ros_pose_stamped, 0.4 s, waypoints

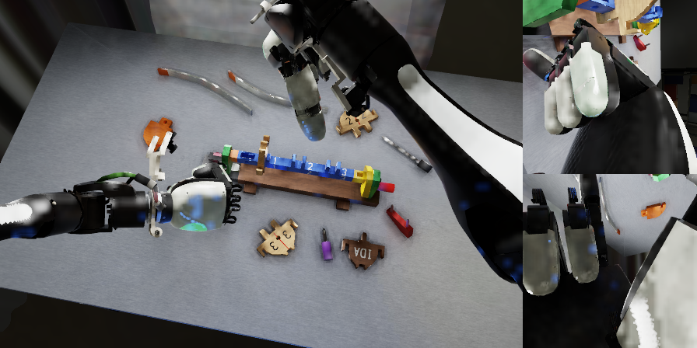R 492 -8 225, -51 3 -86, -85 -19 49, 90, tips 35 133 69, 38 18 82, 24 77 -1, 40 74 -13, 55 71 -26. L 431 155 25, 48 -2 -88, -2 -100 2, 21, tips 20 -95 82, 22 -51 86, 15 -74 14, 32 -73 3, 49 -72 -7. Camera 152 16 750, 40 6 -92, 14 -99 0
right_pose: {position: {x: 0.4916, y: -0.0079, z: 0.2253}, orientation: {x: 0.741, y: -0.618, z: -0.211, w: 0.157}}
right_gripper: {position: 0.0896}
right_thumb: {thumb_x: 0.0351, thumb_y: 0.1333, thumb_z: 0.0689}
right_index: {index_x: 0.0380, index_y: 0.0179, index_z: 0.0822}
right_middle: {middle_x: 0.0239, middle_y: 0.0770, middle_z: -0.0006}
right_ring: {ring_x: 0.0397, ring_y: 0.0741, ring_z: -0.0133}
right_little: {little_x: 0.0549, little_y: 0.0713, little_z: -0.0260}
left_pose: {position: {x: 0.4314, y: 0.1547, z: 0.0246}, orientation: {x: 0.969, y: -0.006, z: 0.245, w: 0.011}}
left_gripper: {position: 0.0208}
left_thumb: {thumb_x: 0.0204, thumb_y: -0.0950, thumb_z: 0.0821}
left_index: {index_x: 0.0225, index_y: -0.0514, index_z: 0.0862}
left_middle: {middle_x: 0.0155, middle_y: -0.0736, middle_z: 0.0135}
left_ring: {ring_x: 0.0320, ring_y: -0.0734, ring_z: 0.0027}
left_little: {little_x: 0.0491, little_y: -0.0724, little_z: -0.0068}

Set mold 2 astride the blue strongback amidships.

right_pose: {position: {x: 0.5497, y: -0.0601, z: 0.1653}, orientation: {x: 0.734, y: -0.657, z: -0.153, w: 0.083}}
right_gripper: {position: 0.0937}
right_thumb: {thumb_x: 0.0352, thumb_y: 0.1325, thumb_z: 0.0691}
right_index: {index_x: 0.0382, index_y: 0.0189, index_z: 0.0821}
right_ring: {ring_x: 0.0396, ring_y: 0.0741, ring_z: -0.0134}
left_pose: {position: {x: 0.4272, y: 0.1561, z: 0.0566}, orientation: {x: 0.968, y: 0.000, z: 0.252, w: 0.011}}
left_gripper: {position: 0.0537}
left_thumb: {thumb_x: 0.0191, thumb_y: -0.1044, thumb_z: 0.0840}
left_index: {index_x: 0.0218, index_y: -0.0429, index_z: 0.0893}
left_ring: {ring_x: 0.0320, ring_y: -0.0734, ring_z: 0.0028}
